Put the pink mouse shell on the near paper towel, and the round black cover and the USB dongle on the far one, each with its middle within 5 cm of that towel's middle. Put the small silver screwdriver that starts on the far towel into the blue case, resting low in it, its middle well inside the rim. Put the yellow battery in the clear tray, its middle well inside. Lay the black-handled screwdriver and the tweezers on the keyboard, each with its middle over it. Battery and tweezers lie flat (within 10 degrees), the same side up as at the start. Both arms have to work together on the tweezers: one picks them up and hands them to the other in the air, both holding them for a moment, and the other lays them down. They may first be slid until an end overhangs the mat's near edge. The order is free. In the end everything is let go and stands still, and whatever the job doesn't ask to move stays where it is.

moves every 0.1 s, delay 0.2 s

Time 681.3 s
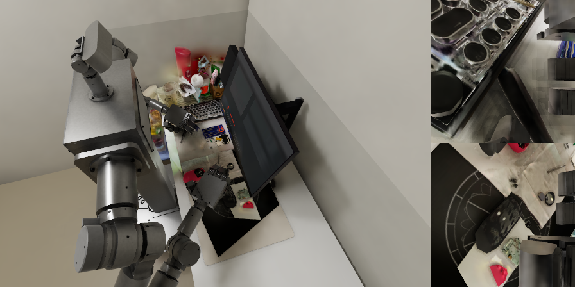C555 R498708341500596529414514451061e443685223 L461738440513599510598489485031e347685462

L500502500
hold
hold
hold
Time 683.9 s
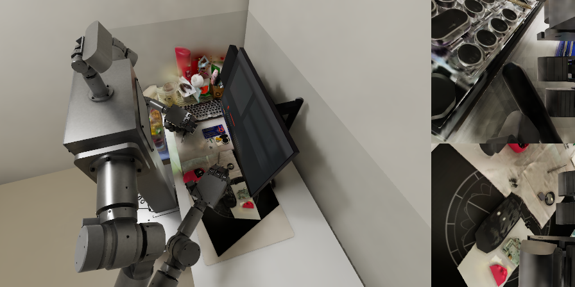C555 R498708341500596529414514451061e443685223 L462738440513599510598488486017e348685461

hold
L501494500
L502488499
L503486499
L504487500
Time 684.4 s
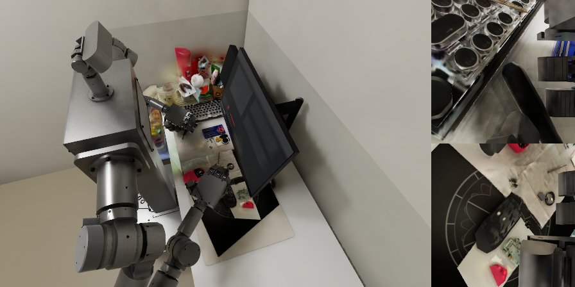C555 R498708341500596529414514451061e443685223 L463736439513599510598488485017e347685462

L503489500
L504490503501498500500
L506490506500496500500
L506489507500495500500
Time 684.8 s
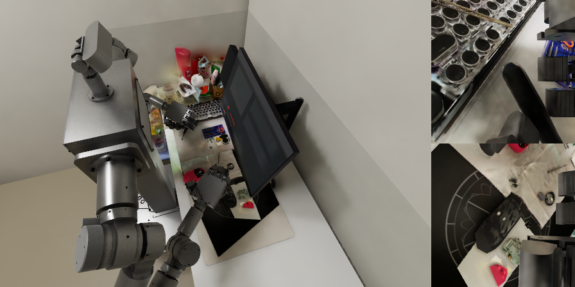C555 R498708341500596529414514451061e443685223 L464730439513599510598489486017e347684464

L506489507500495500500
L506490507500495500500
L504494504
L504497506500496500500
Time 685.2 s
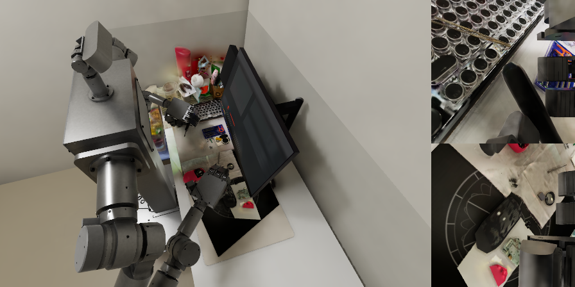C555 R498708341500596529414514451061e443685223 L466727441512599511599489492017e346684463

L506497510500494500500
L507497512500493500500
L507497512500493500500
L507496512500492500500
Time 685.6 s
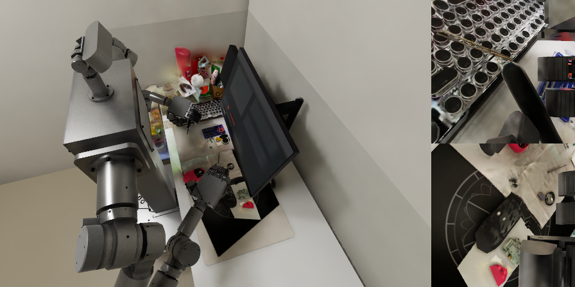C555 R498708341500596529414514451061e443685223 L469724445511599512599489500017e346684461

L504497507500495500500e502500488
L504498507500496500500
L506498510500494500500
L507498512500493500500
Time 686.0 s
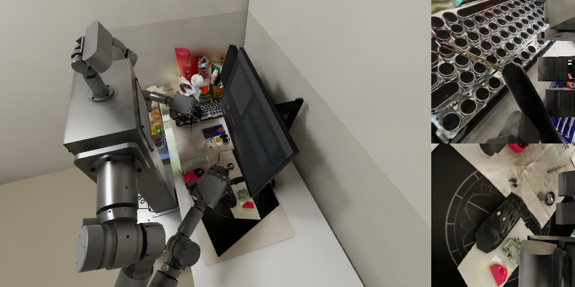C555 R498708341500596529414514451061e443685223 L471723449510599513599489509017e347685456

L507498512500493500500
L507497512500493500500
L504498508500495500500
L504499508500495500500
